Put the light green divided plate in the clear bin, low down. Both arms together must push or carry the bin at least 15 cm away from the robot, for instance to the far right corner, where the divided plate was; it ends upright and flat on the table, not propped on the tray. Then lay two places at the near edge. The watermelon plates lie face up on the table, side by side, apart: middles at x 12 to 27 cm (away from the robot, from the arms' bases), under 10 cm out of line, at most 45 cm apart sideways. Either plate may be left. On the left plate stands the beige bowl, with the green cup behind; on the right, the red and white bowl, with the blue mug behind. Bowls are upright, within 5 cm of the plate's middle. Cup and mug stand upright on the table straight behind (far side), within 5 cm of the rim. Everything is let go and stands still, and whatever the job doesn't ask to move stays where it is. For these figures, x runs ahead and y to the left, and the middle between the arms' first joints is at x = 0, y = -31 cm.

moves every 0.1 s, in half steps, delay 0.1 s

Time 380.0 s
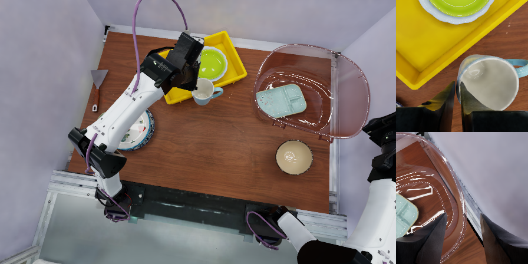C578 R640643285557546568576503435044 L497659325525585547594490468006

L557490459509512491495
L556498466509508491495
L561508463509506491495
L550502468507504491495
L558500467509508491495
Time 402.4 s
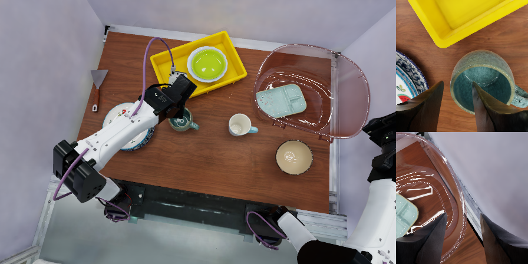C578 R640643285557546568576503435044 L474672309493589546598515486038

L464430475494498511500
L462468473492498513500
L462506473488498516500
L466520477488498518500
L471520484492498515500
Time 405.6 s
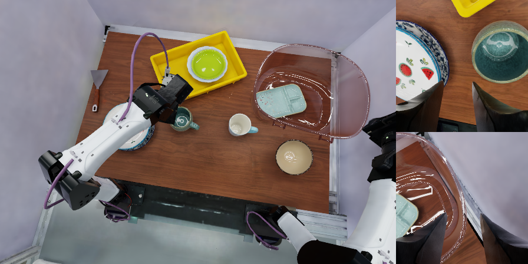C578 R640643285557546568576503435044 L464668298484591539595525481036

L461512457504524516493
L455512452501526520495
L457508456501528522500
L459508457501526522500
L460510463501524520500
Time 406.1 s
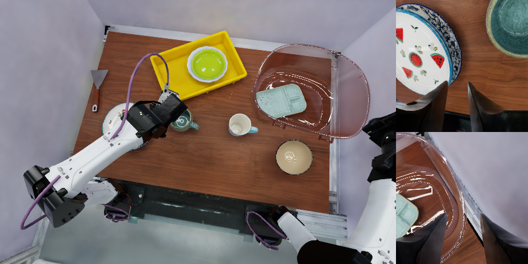C578 R640643285557546568576503435044 L456671287479589540587536467026

L464512473503520518500
L463518479503516518500
L471516484502514514500
L481516497503510510500
L488514504505508505500
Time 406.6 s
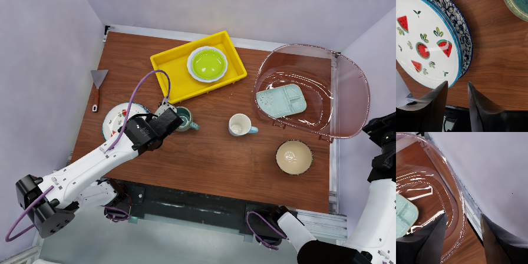C578 R640643285557546568576503435044 L449674282474588541581543460026

L491516507505506503500
L491516509504504501500
L491516509
L490516512
L491514509
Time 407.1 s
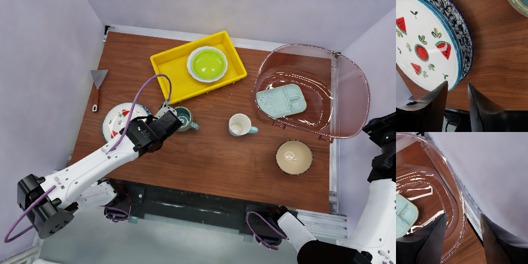C578 R640643285557546568576503435044 L449677282474587542580544458026

L491508509
L493504507
L493502507
L493502505
L491502505
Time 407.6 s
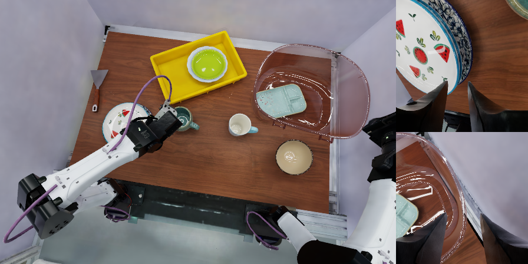C578 R640643285557546568576503435044 L449678283475587542580544458026

L490502503
L490502503
L490502503
L490502503
L490502503
L492500503
L497500505
hold
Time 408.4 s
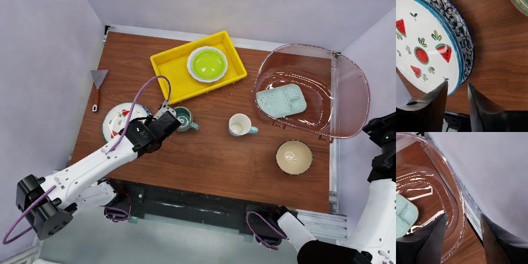C578 R640643285557546568576503435044 L448678283474587543579544458026

hold
hold
hold
L494516503
L489530506502502498500
L487536506
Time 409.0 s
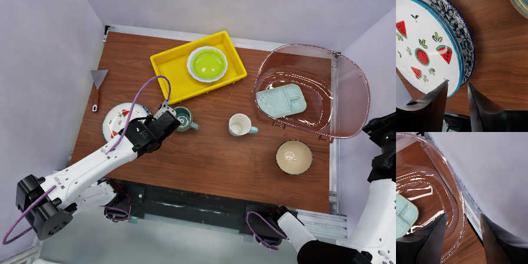C578 R640643285557546568576503435044 L447680283474586543579545458026

L491532509
L502520514503502495500
L506514513503502495500
L507508509
L507506505
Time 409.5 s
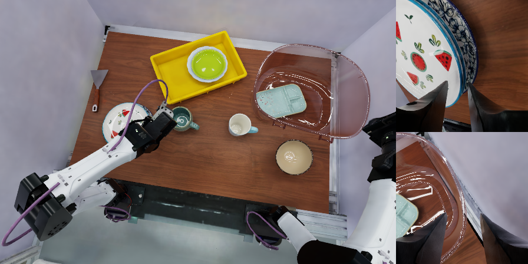C578 R640643285557546568576503435044 L445684285475586544579545459026

L504504501500500498475
L504504499498500498475
L502504500498500498485
hold
hold
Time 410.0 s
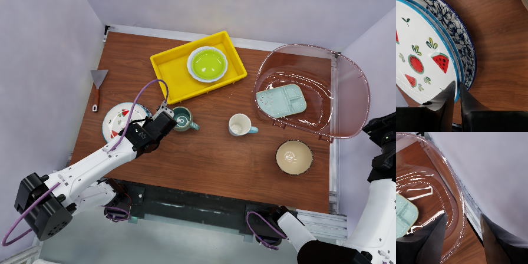C578 R640643285557546568576503435044 L445684285476586545580544459005

hold
L506476501502500502496
L511448504507500503496
L522446497505500505496
L529448492505498509496
L526476486503500510496
L516500486502498512496
L504512489502496512496
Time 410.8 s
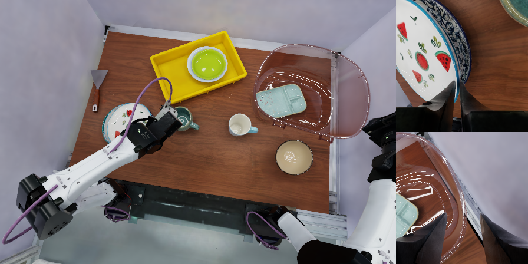C578 R640643285557546568576503435044 L449680284475586545579545458005

L503516490501496508496
L504518487499498506496
L502516488499500506496
L504514489
L507512491
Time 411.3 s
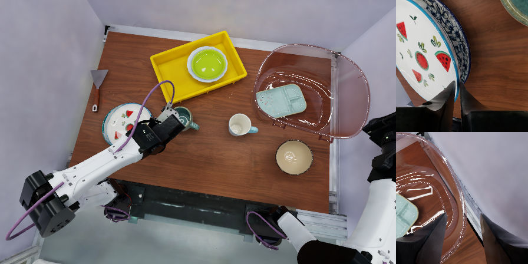C578 R640643285557546568576503435044 L449681283473585546578547459005

L507510491498500502521
L507510491498500502521
L507510491498500502518
L507510491
L507510491
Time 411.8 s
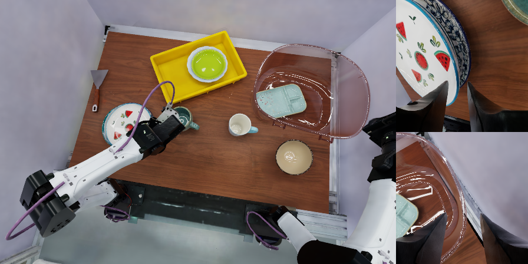C578 R640643285557546568576503435044 L449681283472585546578548459025

L507510491
L507508493
L498508498
L490508503
L487508506
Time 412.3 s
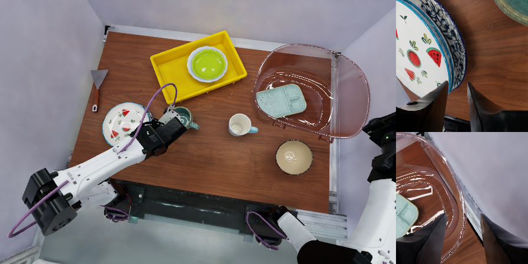C578 R640643285557546568576503435044 L450683282472585545577548458025

L485508510
L492502511
L494498511
L496494511
L497494508
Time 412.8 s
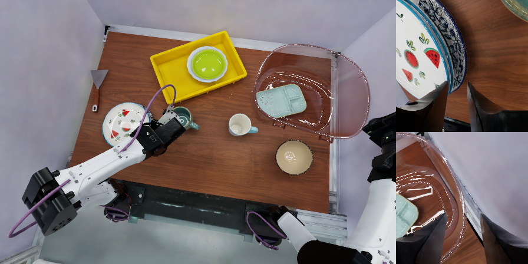C578 R640643285557546568576503435044 L449685282471585545578548459025

L495494507
L495494507
L495494507
L495494507
L495494507
L495494507
L499494504
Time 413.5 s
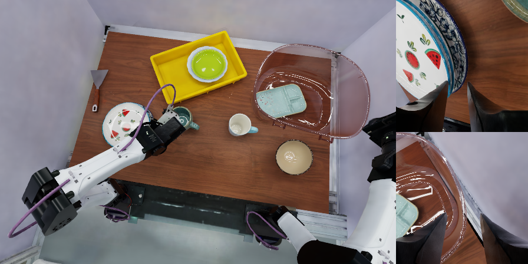C578 R640643285557546568576503435044 L448685283471585545577548459025

L500494502
L502494502
L502496502
L502494502
L502494502
L502494502
L502496502
L502494502
L502496502
L502496502
L502496502
L502496502
L502496502
L502496502
L497486505501500490500
L493478509499500482500
L491484509499500482500
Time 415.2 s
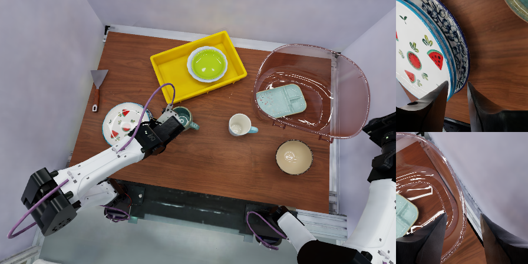C578 R640643285557546568576503435044 L447683284473585546579547460025

L495500505498500486500
L502518498493504493500
L503524493492504497500
L505518495493504497500
L507514495493502497500
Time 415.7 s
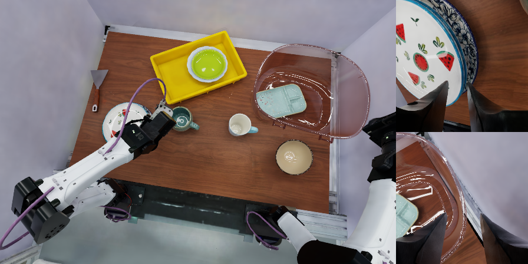C578 R640643285557546568576503435044 L446681285477585547581543461025

L507514495493502497500
L505512495493502497500
L505512495493502497500
L505512495493500497500
L505512495495500497500
L505512495
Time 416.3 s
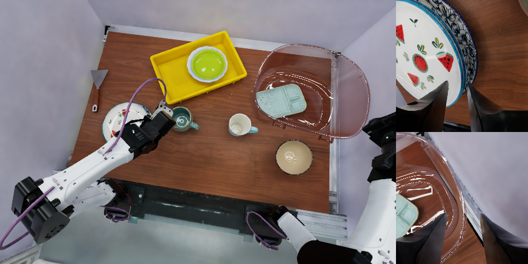C578 R640643285557546568576503435044 L446682286478586547581543460025

L505512495
L505512493494500499500
L505512493494500499500
L505512493494500499500
L505512493494500499500
L505512493494500499500
L505512493494500499500
L505512493
L503510495
L501508496
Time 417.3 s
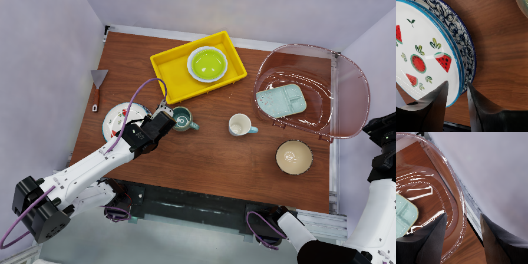C578 R640643285557546568576503435044 L446683285478586545581542459025

L502504498
L502504498
L502504498
hold
hold
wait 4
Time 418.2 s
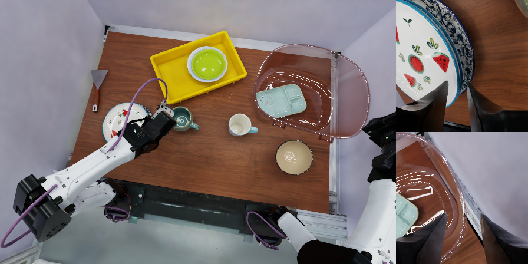C578 R640643285557546568576503435044 L446683285478587544581542459025

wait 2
L496504501500500502500
L492510499501500504500
L490512499
L492510499
L494504503
L497500507
L497500507
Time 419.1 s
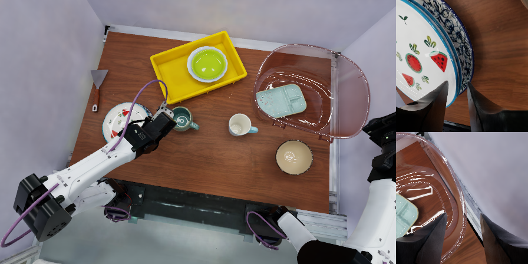C578 R640643285557546568576503435044 L446685284477587544581542458025

L497500505
L497500505
L497500505
L497500505
L497500505
L497500505
L497500505
L494500503
L494498503
L494498503
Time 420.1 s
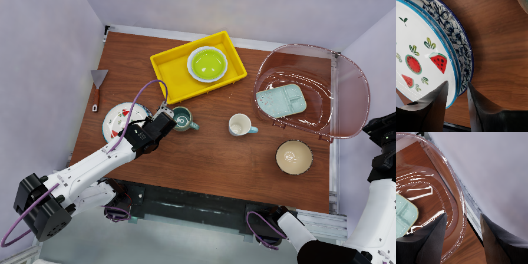C578 R640643285557546568576503435044 L446685284478587544581542458025

L496498503
L496498503
L496498503
L496498503
L496498503
L496498503
L496498503
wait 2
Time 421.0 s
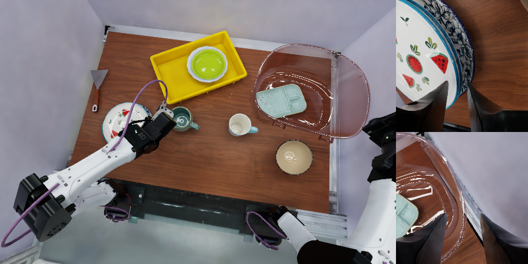C578 R640643285557546568576503435044 L445685285477586544581543459025

hold
hold
L500498500500500502475
L500498500500500502475
L500500500500500502485
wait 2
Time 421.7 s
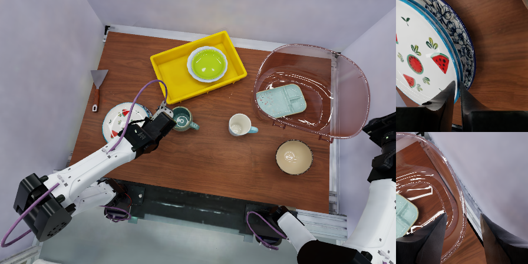C578 R640643285557546568576503435044 L445685285476586545580543459006

hold
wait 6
L502472502502500502495
L505448503507500503495
L516444498507500507495
L523448491505500509495
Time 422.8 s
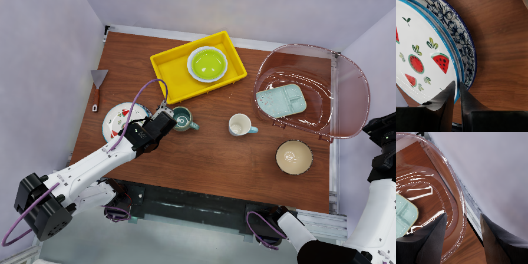C578 R640643285557546568576503435044 L446682285476586545580544459005

L522472487505498509496
L514492488505498507496
L507500493505496505496
L507502495
L505500495
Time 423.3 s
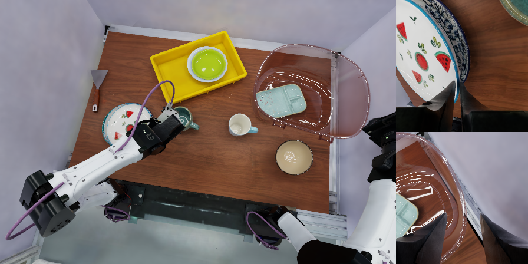C578 R640643285557546568576503435044 L449681283472585545578547460005

L505498495
L505498495
L505498495502500500521
L505498495500500500521
L505498495500500498518
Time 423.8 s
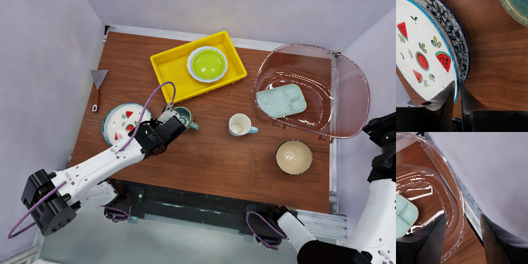C578 R640643285557546568576503435044 L450681283471584547578549460024

L503500495
L503500495
L503500495
L503498495
L499502496
L496506499
L492510499
L488514502
L492512501
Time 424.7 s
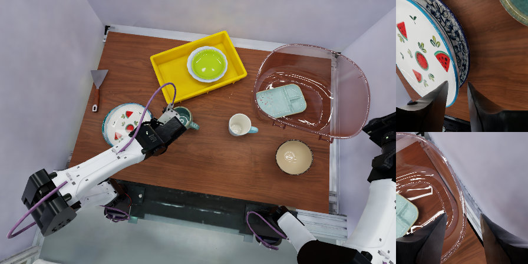C578 R640643285557546568576503435044 L449682283470584546577549460025

L497506505
L499500504
L499500504
hold
hold
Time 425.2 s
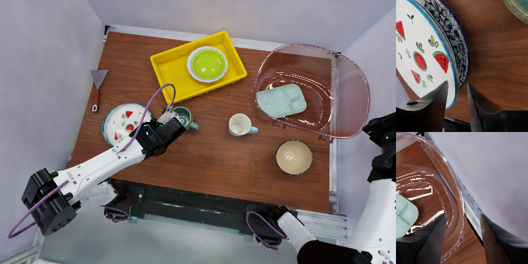C578 R640643285557546568576503435044 L449683283471584546578549461025

hold
hold
hold
hold
L504498499
L504498497
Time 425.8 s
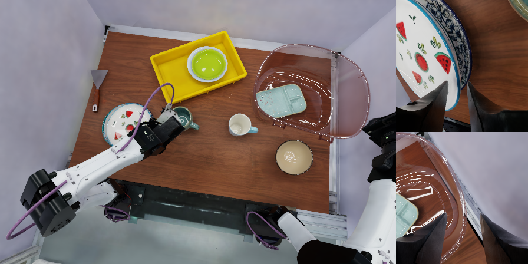C578 R640643285557546568576503435044 L448683283471584547578549461025

L504502497
L501502496
L502502498
L502502498
L502502498
L502502498
L502502498
hold
L496504501498500502500
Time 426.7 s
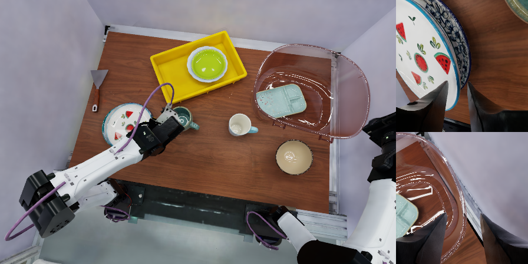C578 R640643285557546568576503435044 L448683283472584547578548460025

L493506505
L493506505
L495506505
L498506502500500502475
L498504500500500502475
